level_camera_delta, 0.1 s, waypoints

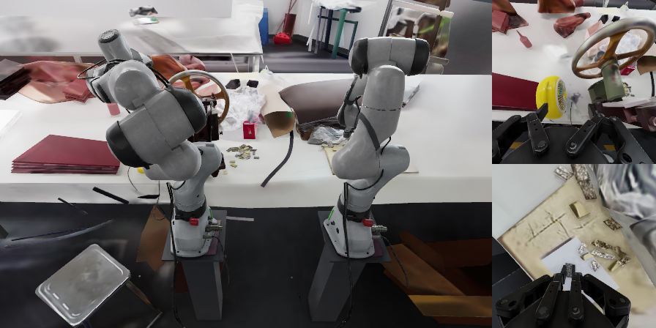R 571 943 1115, 1 100 -2, 55 0 84, 15. L -409 599 1072, 3 89 45, 100 -4 1, 88. Camera 966, 0 66 75, 100 0 0

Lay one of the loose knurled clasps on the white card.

R497498501501502502485
